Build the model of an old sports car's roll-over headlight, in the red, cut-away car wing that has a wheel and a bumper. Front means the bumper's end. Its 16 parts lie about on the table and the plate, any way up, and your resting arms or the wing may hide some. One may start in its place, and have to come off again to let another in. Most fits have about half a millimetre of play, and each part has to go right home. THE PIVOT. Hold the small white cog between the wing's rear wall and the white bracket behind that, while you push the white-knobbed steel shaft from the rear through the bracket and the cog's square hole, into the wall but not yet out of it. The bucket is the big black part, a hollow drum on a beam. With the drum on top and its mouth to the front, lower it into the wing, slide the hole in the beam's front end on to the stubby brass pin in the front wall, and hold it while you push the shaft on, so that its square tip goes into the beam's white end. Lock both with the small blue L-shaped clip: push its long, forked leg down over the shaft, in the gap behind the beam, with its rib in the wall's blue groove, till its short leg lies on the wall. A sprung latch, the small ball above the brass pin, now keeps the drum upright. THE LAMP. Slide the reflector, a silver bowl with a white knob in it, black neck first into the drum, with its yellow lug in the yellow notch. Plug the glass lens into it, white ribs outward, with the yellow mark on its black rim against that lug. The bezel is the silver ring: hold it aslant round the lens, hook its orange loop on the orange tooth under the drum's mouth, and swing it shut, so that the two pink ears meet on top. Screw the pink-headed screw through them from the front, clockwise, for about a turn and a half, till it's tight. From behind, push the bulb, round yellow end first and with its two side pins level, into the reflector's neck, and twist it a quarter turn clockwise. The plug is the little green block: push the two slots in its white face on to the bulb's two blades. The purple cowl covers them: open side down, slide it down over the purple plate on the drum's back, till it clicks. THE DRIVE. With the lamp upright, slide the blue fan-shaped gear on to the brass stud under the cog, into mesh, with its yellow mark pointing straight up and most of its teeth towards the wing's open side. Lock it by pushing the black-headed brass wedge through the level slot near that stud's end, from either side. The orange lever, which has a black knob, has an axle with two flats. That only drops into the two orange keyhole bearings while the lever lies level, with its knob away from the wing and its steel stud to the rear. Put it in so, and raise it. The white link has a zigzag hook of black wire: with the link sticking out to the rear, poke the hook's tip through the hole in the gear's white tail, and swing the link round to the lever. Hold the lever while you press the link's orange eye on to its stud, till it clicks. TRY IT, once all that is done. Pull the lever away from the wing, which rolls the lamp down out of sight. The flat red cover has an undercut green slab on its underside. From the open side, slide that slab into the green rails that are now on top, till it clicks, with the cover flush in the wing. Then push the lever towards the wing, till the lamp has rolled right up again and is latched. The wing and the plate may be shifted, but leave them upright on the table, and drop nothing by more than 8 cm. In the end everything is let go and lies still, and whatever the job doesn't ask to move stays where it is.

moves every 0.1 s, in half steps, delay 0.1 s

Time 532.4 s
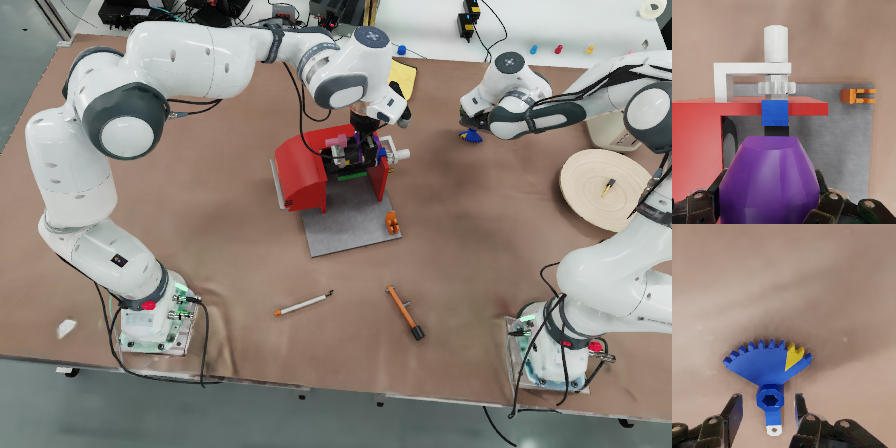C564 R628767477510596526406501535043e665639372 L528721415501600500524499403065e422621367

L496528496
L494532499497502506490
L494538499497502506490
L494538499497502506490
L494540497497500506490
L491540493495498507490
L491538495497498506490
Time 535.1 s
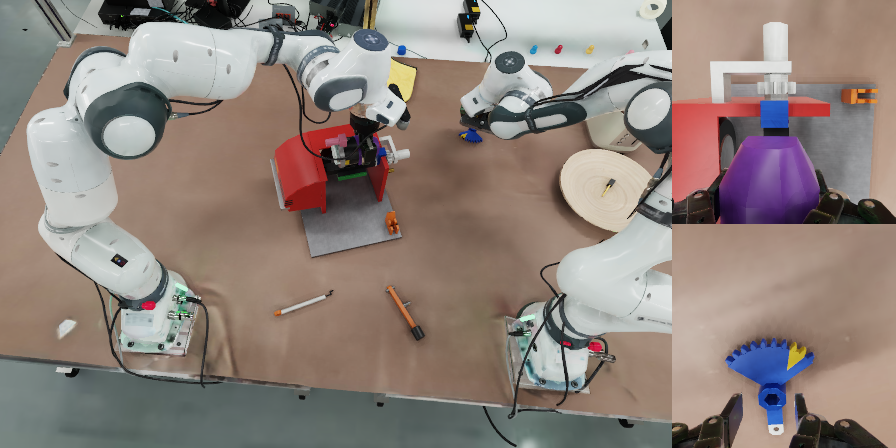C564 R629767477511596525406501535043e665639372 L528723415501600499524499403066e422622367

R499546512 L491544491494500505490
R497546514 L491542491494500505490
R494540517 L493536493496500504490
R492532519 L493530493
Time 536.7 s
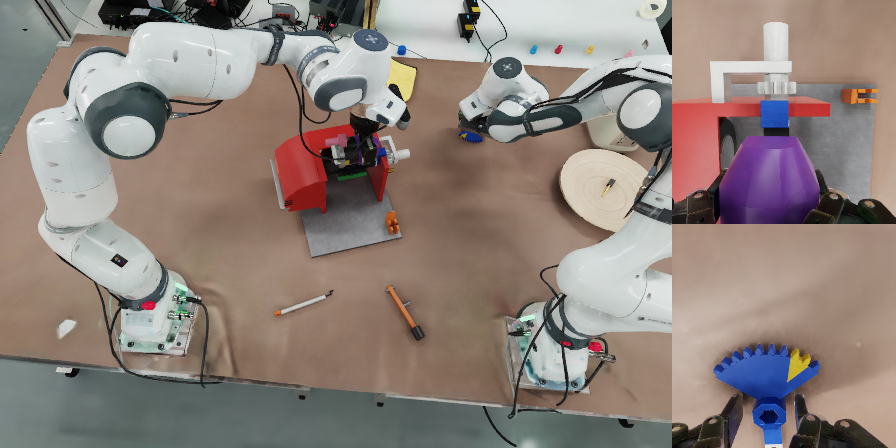C564 R629774478509597524406500534043e666643376 L528723415501600499524499403066e422622367

L498510496
L498510498
L498510498
L498510498
L498510498
R502498500500500498460 L500504498500500500518
R502498500500500498460 L500498500500500500518
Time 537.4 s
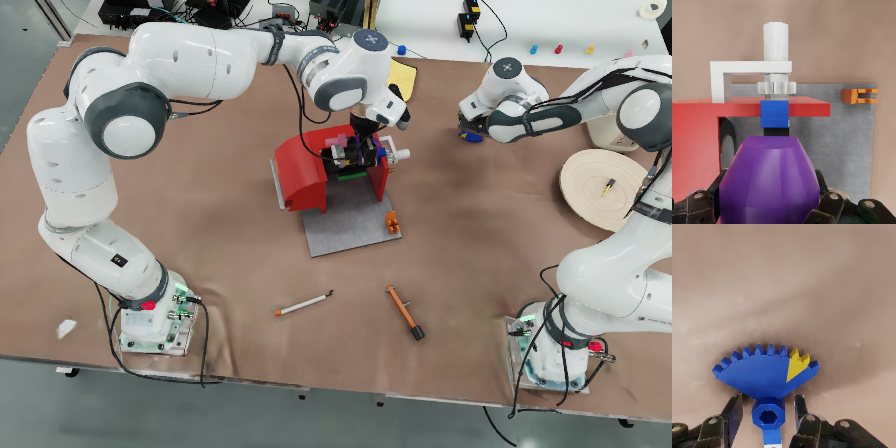C564 R629774478509596525406500534043e666643376 L528723415501600499524499403066e422622367

R500482500500500498460 L500498500500500500518
R500468498500500500471 L502496502500500500512
R502442496500502500473 L507480505
R501424492500502500474 L509468507
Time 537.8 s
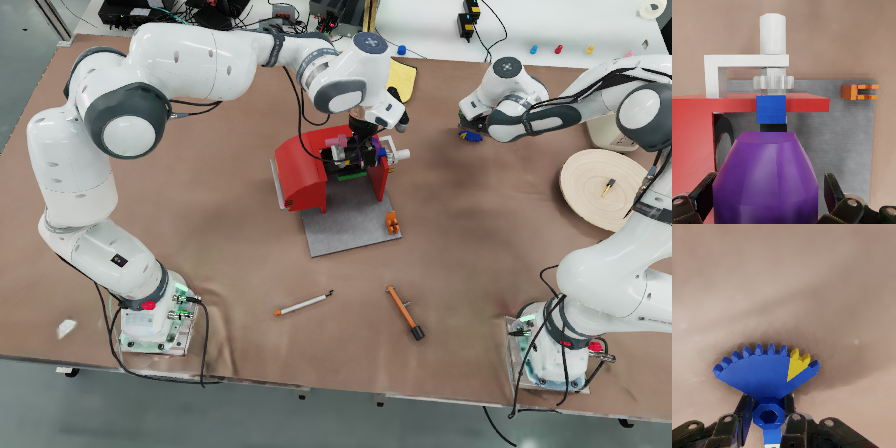C564 R629773479509596525406500533026e666643375 L527724414500600499523499403083e422622367

R503426486498502500474 L509466507
R506426477 L509444507
R507428469494504499490 L507424505
R507448465492504499490 L504420504
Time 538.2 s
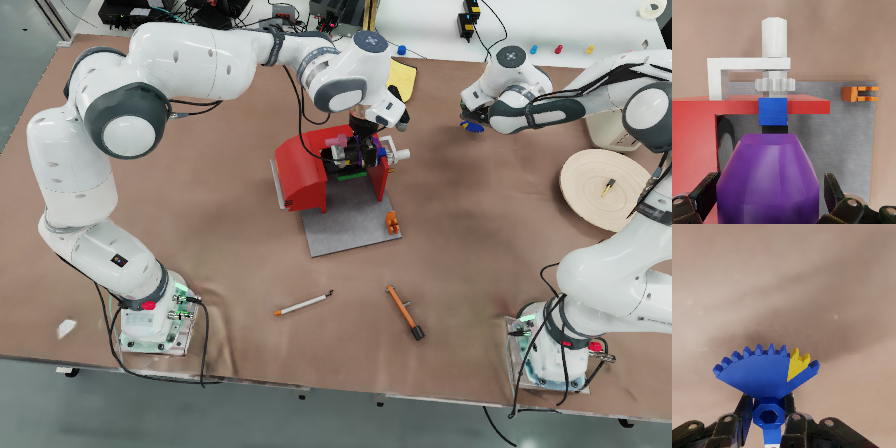C564 R628762482509596528406499533026e666639373 L528722415501600499524499403083e422621367

R507466463492504499490 L504426500
R507482463492502501490 L504438496
R505490463492502501490 L503448494
R505492465492502501490 L503452494
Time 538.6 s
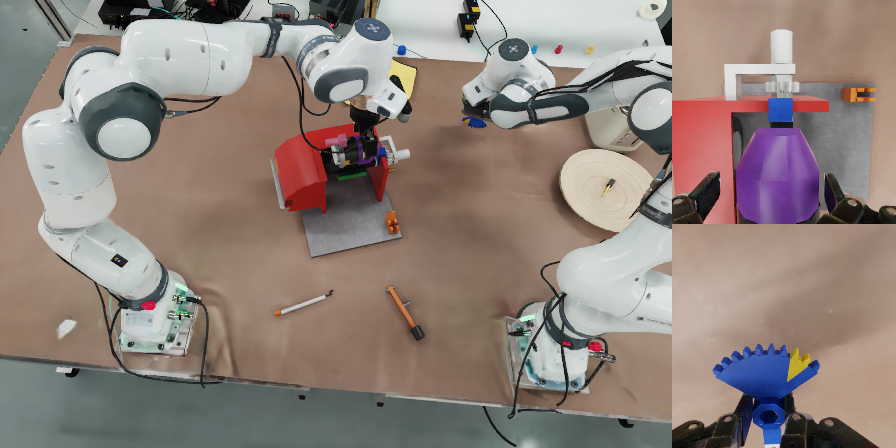C564 R628759481510596528406500533026e665637371 L527716416500600501523501403083e421620366

R505490469492504501490 L505454493
R505490469492504501490 L505458493
R505490469494504501490 L505464491
R505488471494502501490 L503468492
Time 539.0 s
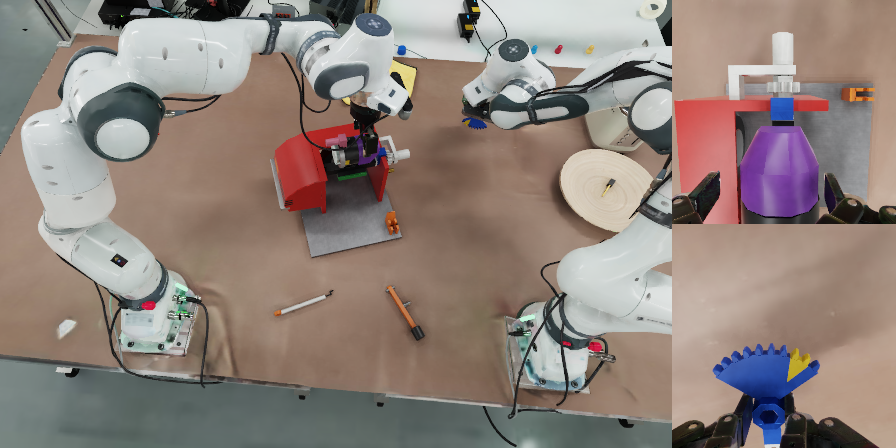C564 R629759481510596527406500533026e665637371 L528714416500600501523501403083e421620365

R505488471494502501490 L503470492
R505488471494502501490 L503470492
R505488471494504501490 L503470492
R505488471494504503490 L503470492
R506488473494502501490 L503470492
R504490476 L503472494
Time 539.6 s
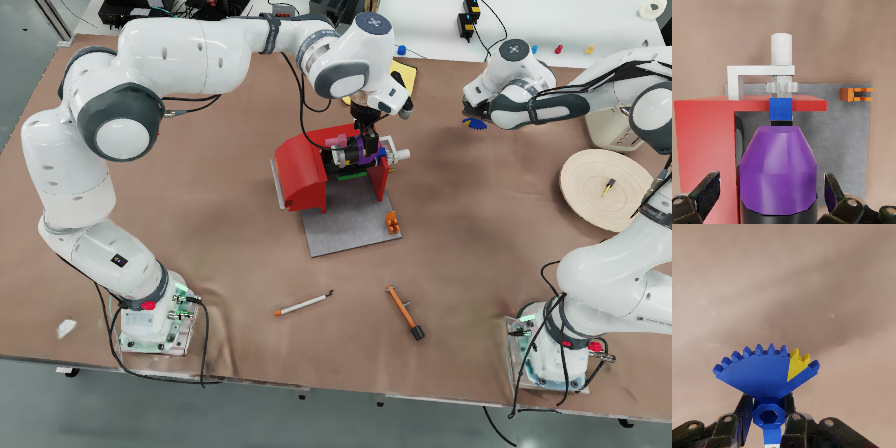C564 R629759480510596527406500533026e666637371 L528713416500600500523500403083e421620365

R504492478 L502478496
R502492480 L502490498
R504492480
R504492480 L500506500
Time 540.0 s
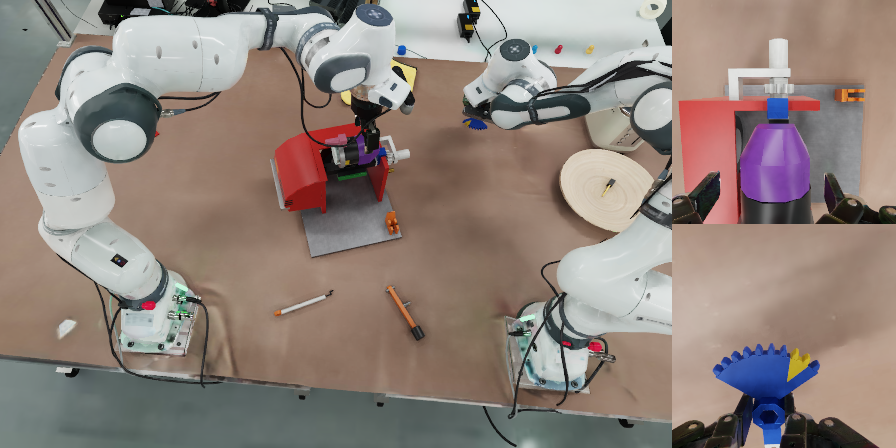C564 R629759480510596527406500533026e666636370 L528710415501600499523499403083e421619364

R504492480 L500506500
R504492480 L500506500
R504492480 L500506500
R504492484 L500506502
R503492490 L500506502
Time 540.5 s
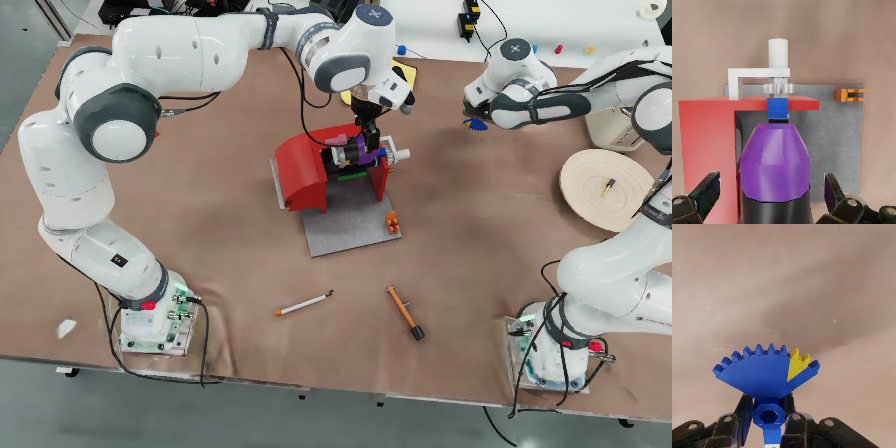C564 R629759479510596525406501534026e666636370 L528710415501600499523499403083e421619364

R501496494 L500506502
L500506500
L500506500
L500506500
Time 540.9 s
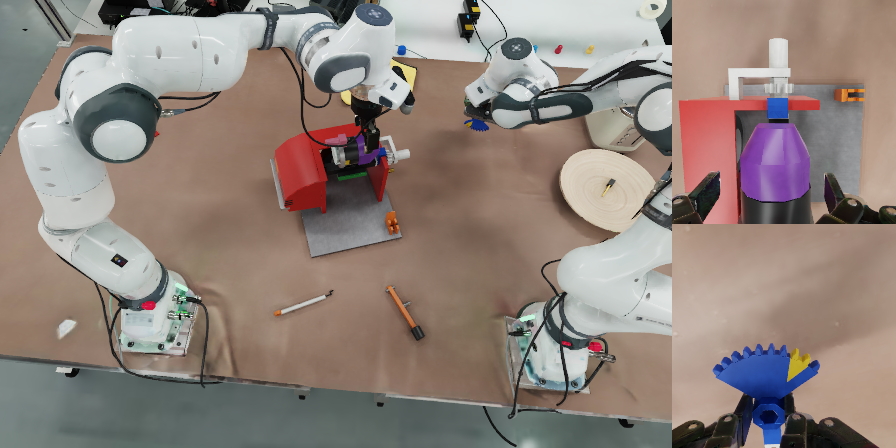C564 R629758477510596525406501534026e666635369 L528710415501600499523499403083e421619364

L500506500
L500506500
R498488500495502507490 L502494498500492500472
R496474498489504511490 L502484496500486500472
R489454493484504520490 L506468481500472502474
R485438493478506524490 L511454469500460504490
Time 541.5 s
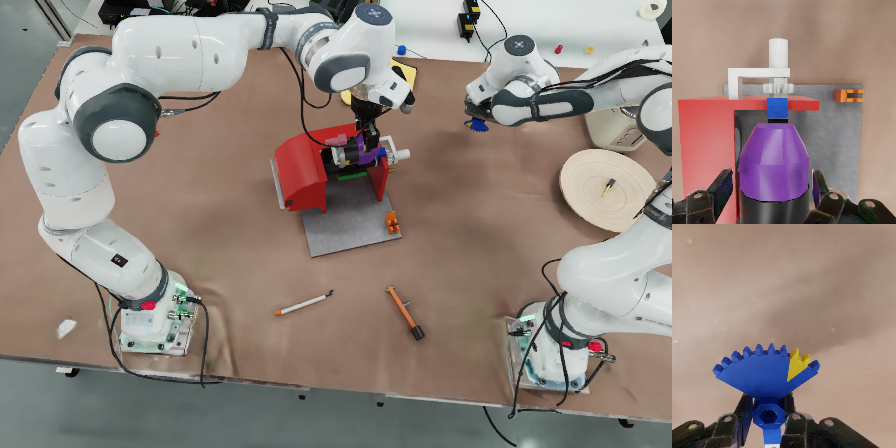C564 R628757476507598520406499535026e667634368 L528709415501600499526498403061e421619364

R473430486475506530490 L521446446502450504500
R464430481471508535490 L529448427503446506500
R456438476473508537490 L534460412505446506500
R451448474475510536490 L534472408505448506500
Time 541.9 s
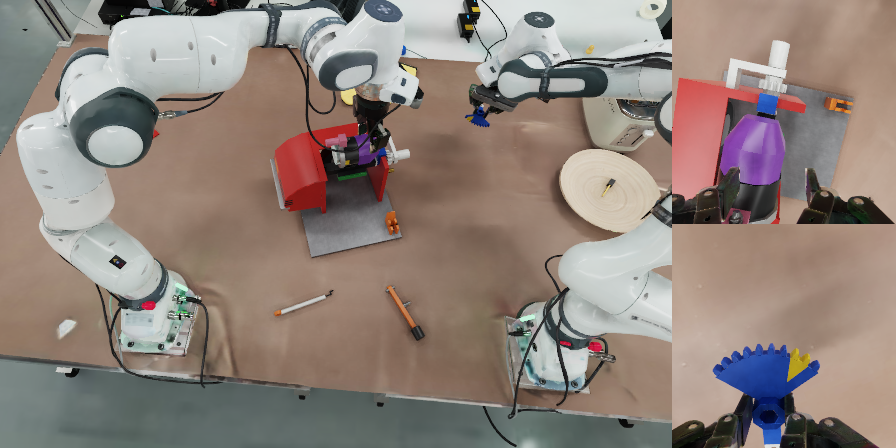C564 R624746471492599506408490539026e671632365 L531703407499600498546499411056e421619362

R454464480481508532490 L531484419504456504500
R452474478483508530490 L529494423504458504500
R450480479483510530490 L529498425506460503500
R443482475481510532490 L529502421506458503500
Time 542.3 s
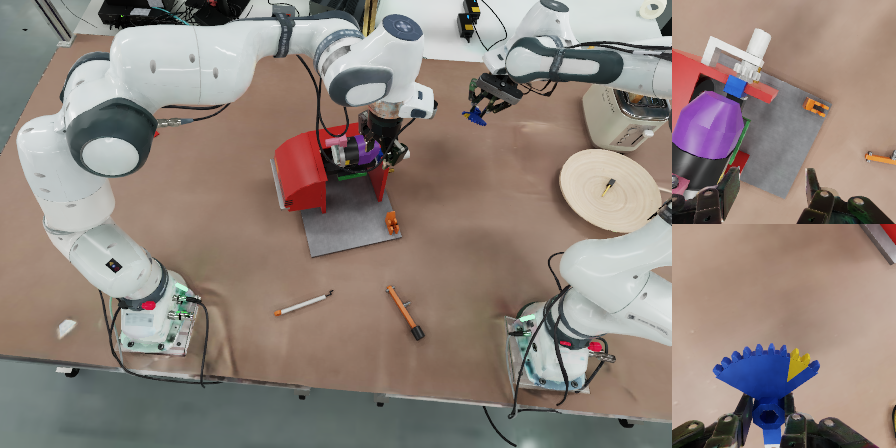C564 R617739464478597496412482544026e674631363 L536701393497600498564500423056e423618358

R457490486486508525490 L523502442506470503500
R456496482486508527490 L523508442508470503500
R452498478487510529490 L525512439508470503500
R443496469485510534490 L530518431510466503500
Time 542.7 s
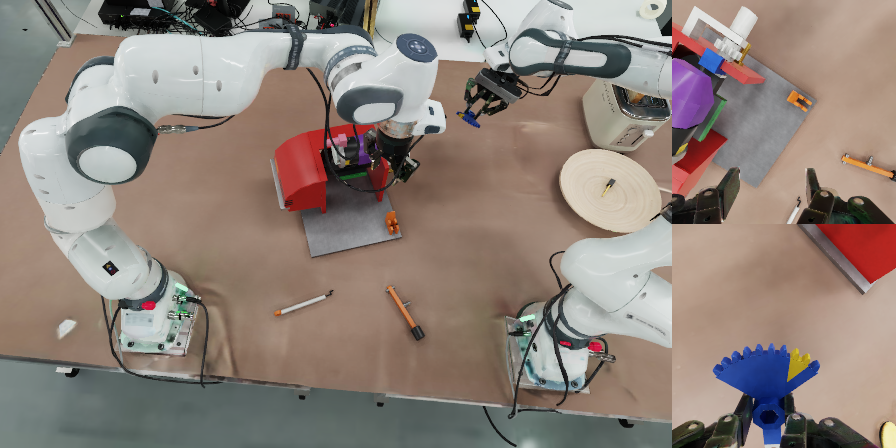C564 R611736459467594489416477549026e676631362 L539701382497600498574501433056e425618355

R454498478489508529490 L527520443510472503500
R452500478489510529490 L529526441511474505500
R448500477489512531490 L533532441511472505500
R437500472487514535490 L536536434513470505500
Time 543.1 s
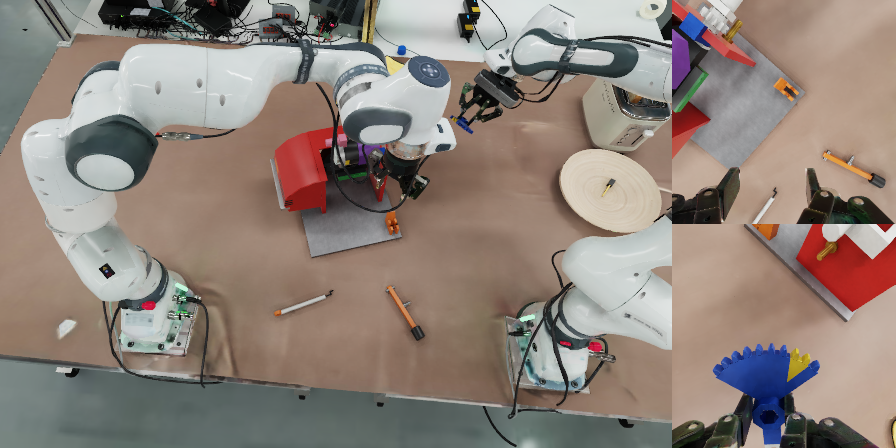C564 R604735452457589483421471553026e680632361 L542702370496600498583503444056e427618352

R448502483491512529490 L535530449512474503500
R446504483491512531490 L539530446512474501500
R442506481491514533490 L545530444512472501500
R433506476491516537490 L550534437512470501500
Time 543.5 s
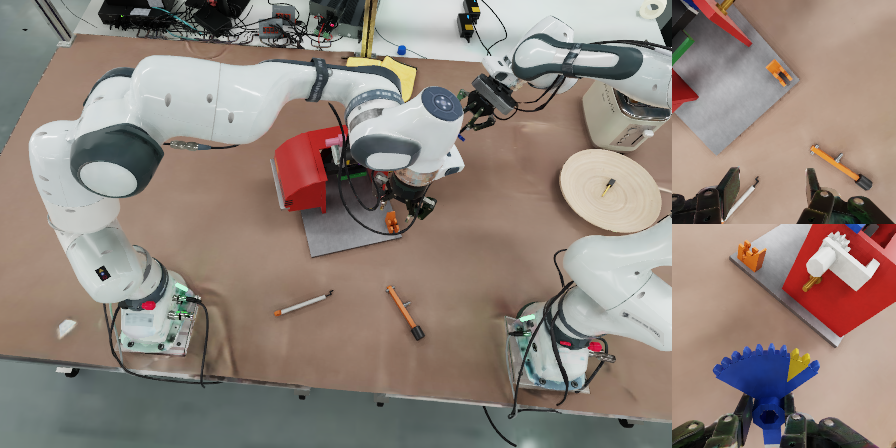C564 R596735444445581479427466559026e684634360 L545706358493600500589506456056e431620350

R446506485493514531490 L548530449512476499500
R446508483493514533490 L547536445512476499500
R444508483491516535490 L549538445512472499500
R438510480491518537490 L552540437512470499500
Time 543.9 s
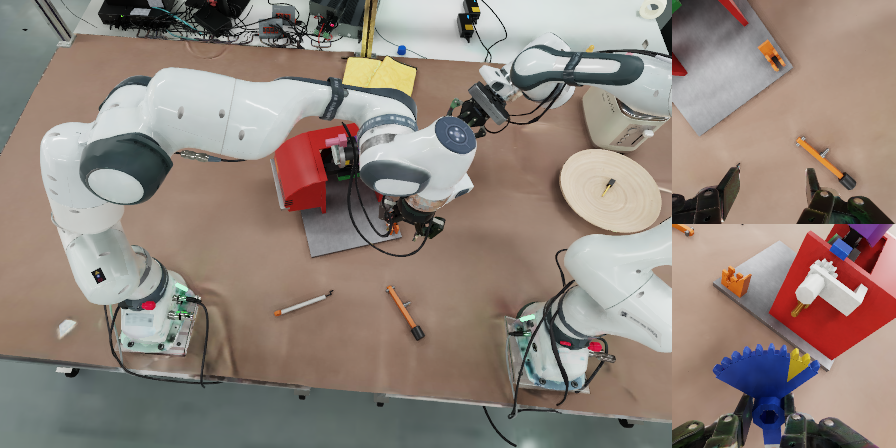C564 R589736439437574477433462564026e687636360 L548710348492600501593508465056e434622349

R449508487493516533490 L548536451512474499500
R449510489493516535490 L550540449514474499500
R447512489491518537490 L549542447514472499500
R443514487490520539490e560586521 L551546439514470499500
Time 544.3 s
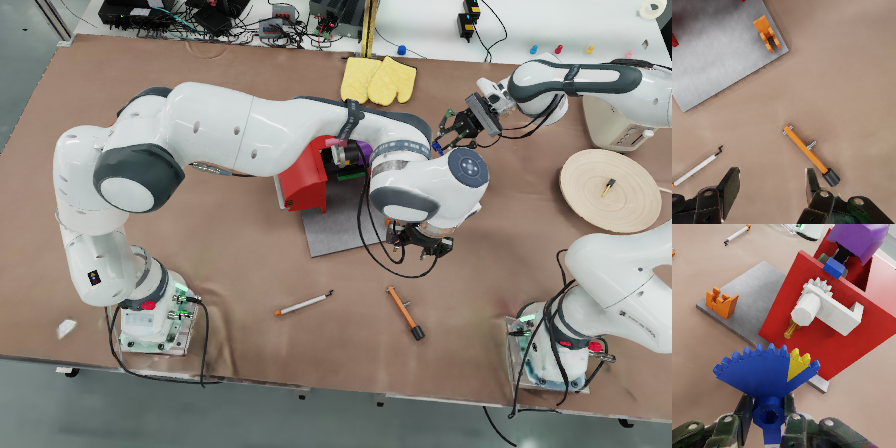C564 R583739433427565477441458569026e692640361 L552714338491600502597509476056e439625346

R451512492493516535490e554580519 L546540452514474499500
R453516494493518535490 L546544450514474499500
R457522496491518535490 L548548449516470499500
R455528494490520539490 L549552441516466499500
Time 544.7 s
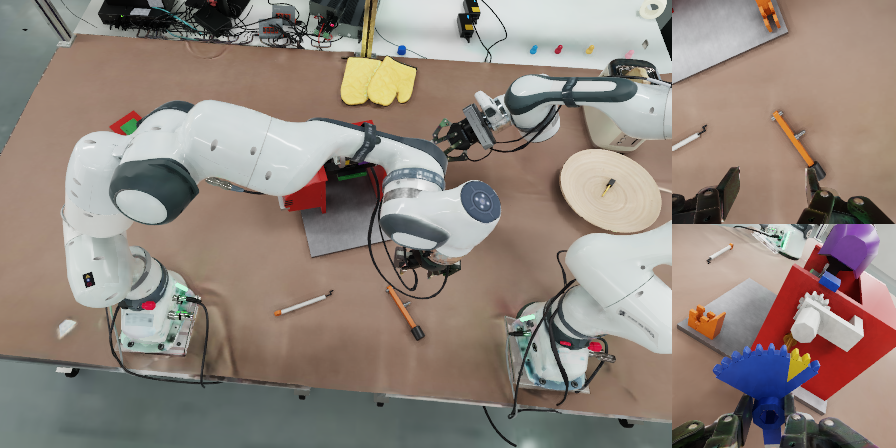C564 R576743427418553479451454574026e698649363 L556720327491599504599510490056e445630343

R464524499491518533490 L544544454516472499500
R464528503491520537490 L546550452516472499500
R464530505491522537490 L546554452518468496500
R464536505490524541490 L549562445518464496500
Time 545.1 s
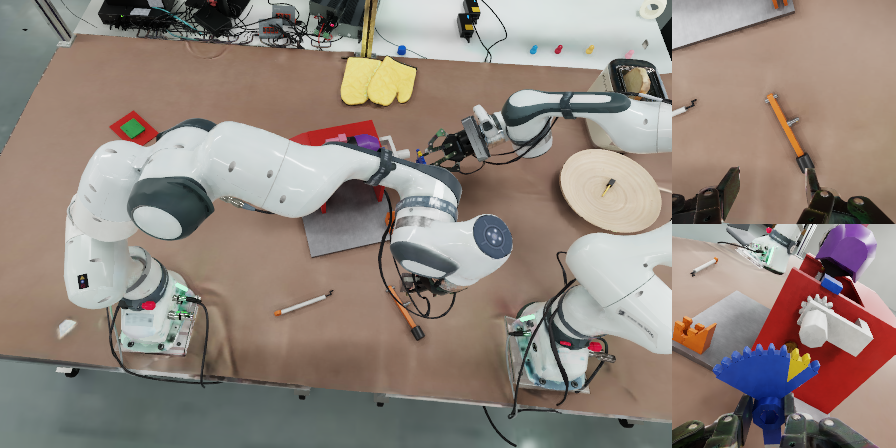C564 R573747424412543481460452578026e703658365 L559725318489599505599511502056e450634339

R470528507491520533490e552648501 L542550460516472497500
R467522509493518531490e544646498 L542556458518470496500
R463516511494516527490 L542562460520466494500
R463516509496514524490 L541562462520464494500
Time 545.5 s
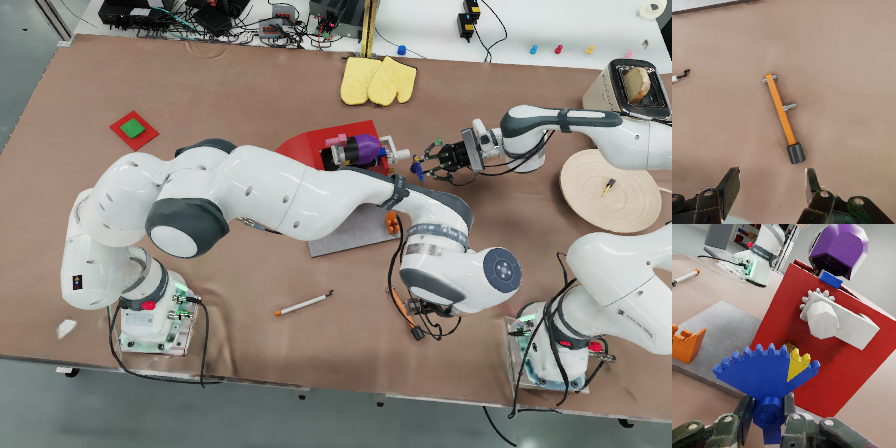C564 R569752423406531485471451582026e708672366 L562732310488599508598510517056e456641334

R461512508497512516490 L539564464520464494500
R461508508499510512490 L536562473520466494500
R463502507501508508490e503568506 L534554481519470492500
R463502507500506504490 L531548487517474492500
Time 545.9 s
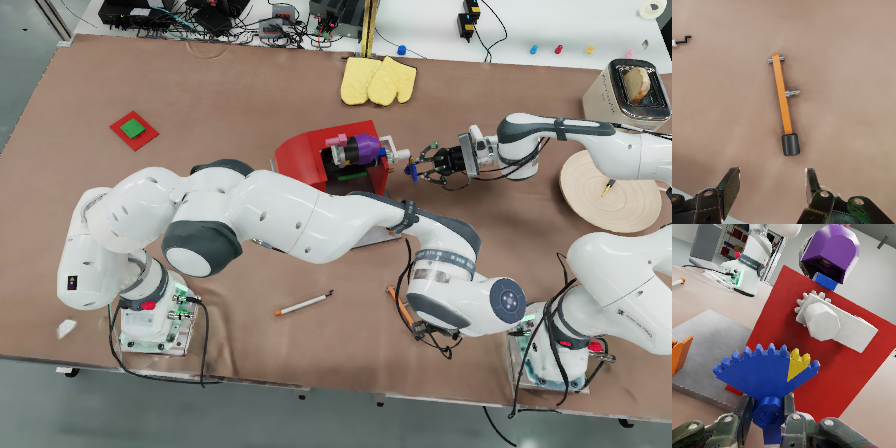C564 R565753422404524488477450584026e710681366 L565741303487599511594508534056e460648329

R465500507500506504490 L530538493517478492500
R467498509498506502490 L526532498515480493500
R469498509496506502490 L522528502515482493500
R469498509496506502490 L520528504516484495500
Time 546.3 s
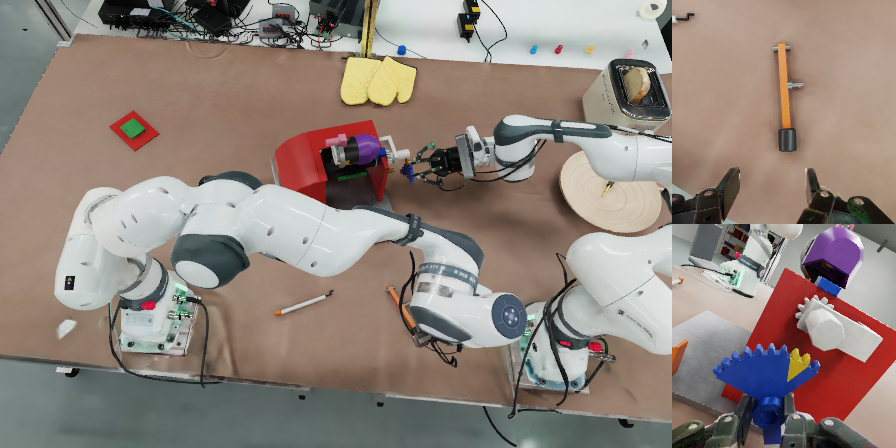C564 R562752421404524488477449583026e709682367 L566745300487598512590506543056e462652326

R471498509496506502490 L519530506516484495500
R471498509496508502490 L519530506516484495500
R473498511494508503490 L518528504515488493500
R477500510494508503490 L518522504513492493500
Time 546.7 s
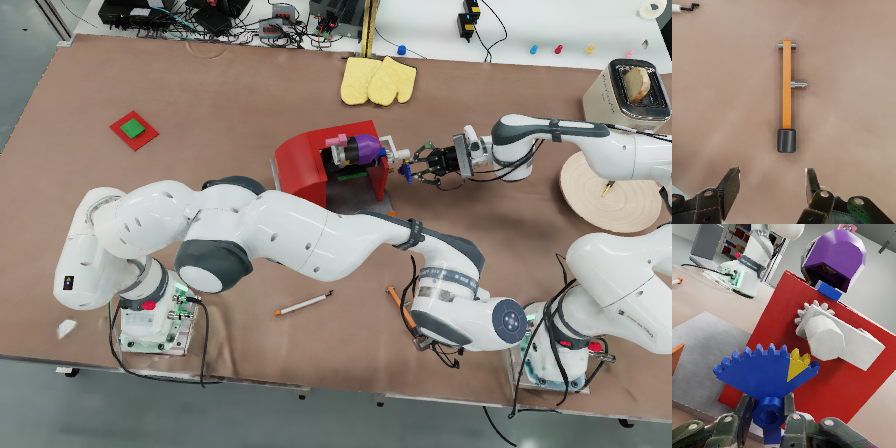C564 R561751421404524488477448582026e708682367 L567748300487598513588506548056e463654325

R479502512494508503490 L519516506513494493500
R483502512494508503490 L519512506511496493500
R483504512494508503490 L519510508511496493500
R483504512494506503490 L519510506511496493500
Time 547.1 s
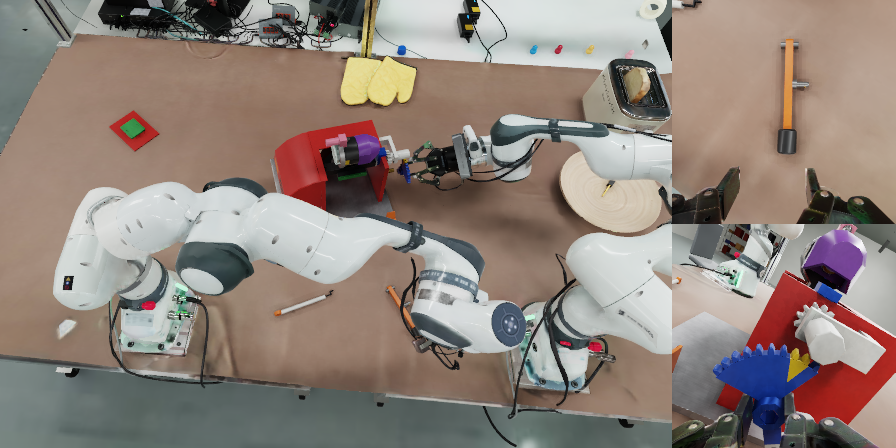C564 R560750421404524488477448582026e708682368 L566749300487598514587505549056e463655325

R483502512494506503490 L519510506512496495500
R483502512494506503490 L519510506512496495500
R483504512494506503490 L517512506512496495500
R483504512494506503490 L517512506512496495500
R483504512494506503490 L515514507512496495500
R483504512494506503490 L515512507512496495500
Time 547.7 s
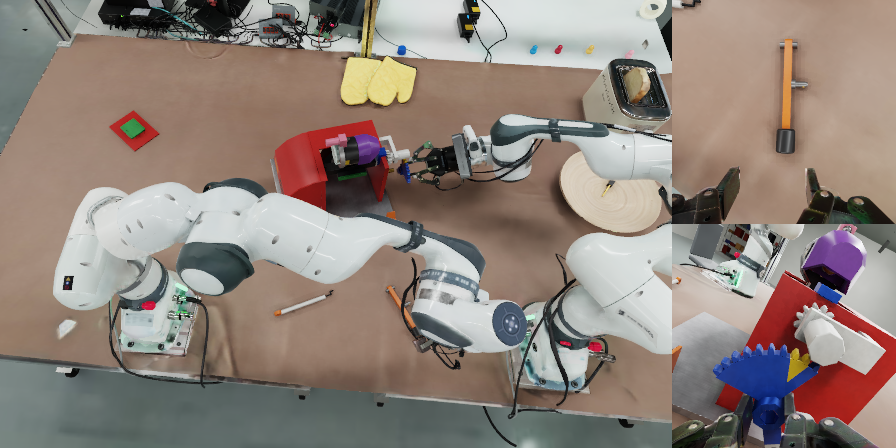C564 R560750421404524488477448582026e708682368 L567748300487598514587505549056e463655325

R483504512494506503490 L514512505512496495500
R485504511494506505490 L514512505512498495500
R487502509494506505490 L514512505512498495500
R493502509496504504490 L515512507512498495500
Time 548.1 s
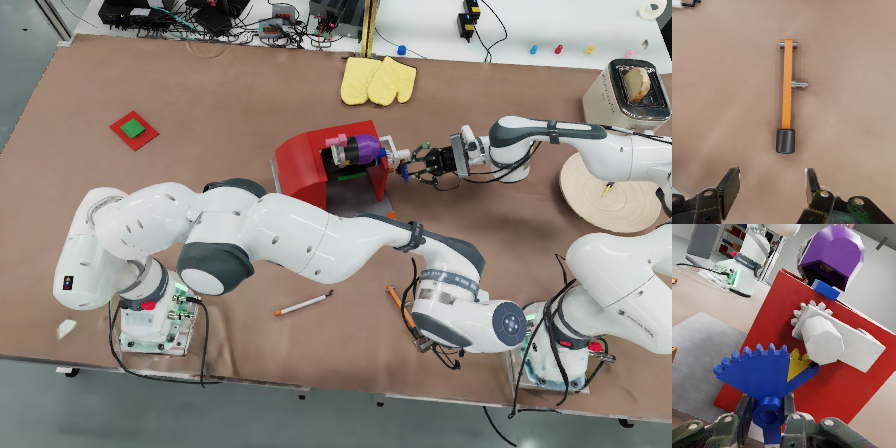C564 R558751421403523490479450584026e708685368 L567748300487598514587505549056e463655325

R497502508 L515512507512496495500
R501502508 L515512507512496495500
R503502510 L515512507512496495500
R503502508 L515512507512496495500
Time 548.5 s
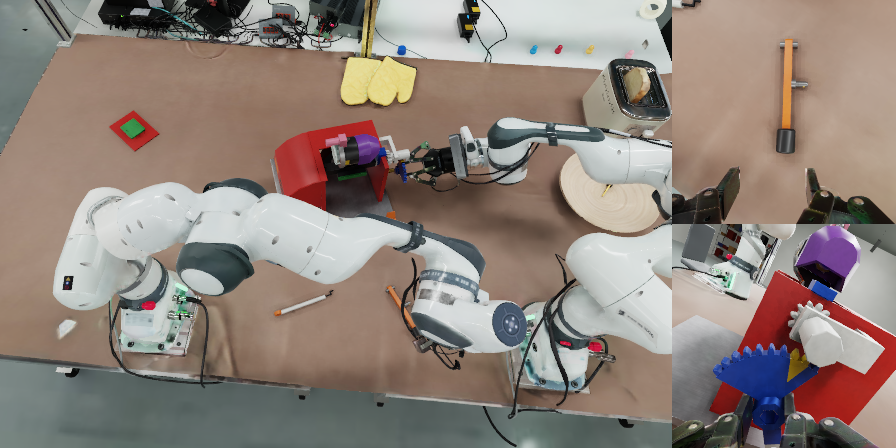C564 R558751421403522490480450584026e708687368 L567748300487598514587505549056e463655325

R503502508 L515512507512498495500
R500502504 L514512503510498495500
R500502504 L510508501506498497500
R500502504 L508506503
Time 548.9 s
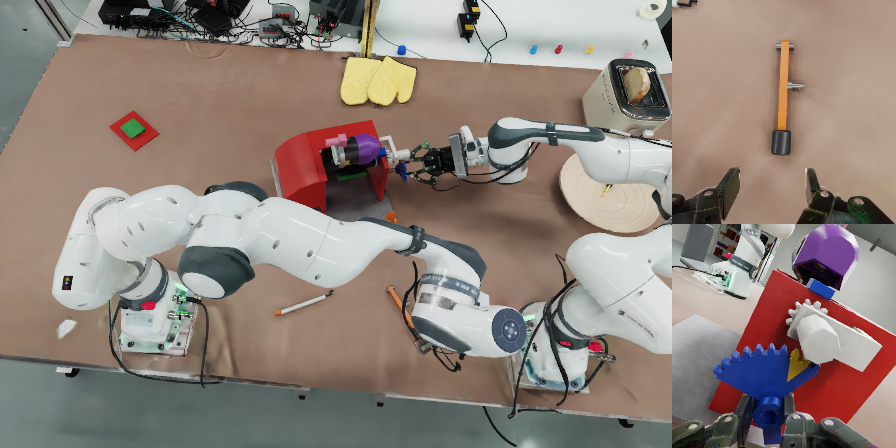C564 R558751422403522491480450584026e708687368 L568749301488598517586502550056e464656324

R500502504 L509502505
R500502504 L507502505
L504502504
L504502504
